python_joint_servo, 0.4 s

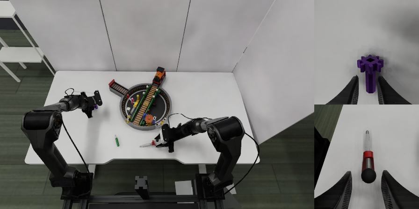R joints 21 109 -35 -100 -44 31, 198 -61 37, -12 72 -69, 99 16 0, 35. L joints 2 108 -56 0 17 72, 402 320 37, 40 1 -92, -86 -35 -37, 21. Camera -106 -36 939, 51 -2 -86, 1 -100 3
right.servo_j([0.370, 1.895, -0.616, -1.737, -0.774, 0.548])
right.gripper.move(0.035)
left.servo_j([0.033, 1.878, -0.980, -0.002, 0.304, 1.258])
left.gripper.move(0.021)

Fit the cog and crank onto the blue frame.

right.servo_j([0.397, 1.945, -0.628, -1.682, -0.763, 0.494])
right.gripper.move(0.034)
left.servo_j([0.032, 1.922, -0.982, 0.007, 0.267, 1.253])
